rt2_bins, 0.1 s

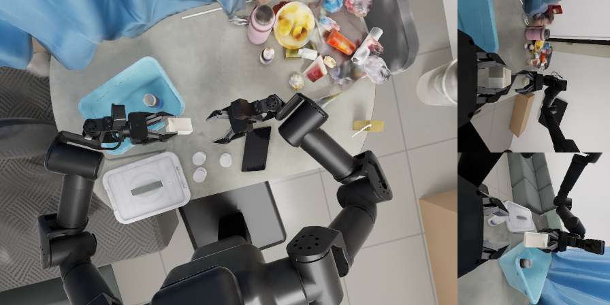R 356 -109 214, -3 91 -41, 98 -6 -21, 61. L 408 1 250, -24 -90 -37, -95 13 30, 43. Camera 350 -144 1054, -9 1 -100, -33 -94 2

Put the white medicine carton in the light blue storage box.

0 122 135 120 118 120 145 103 138 146 129 129 124 138 255
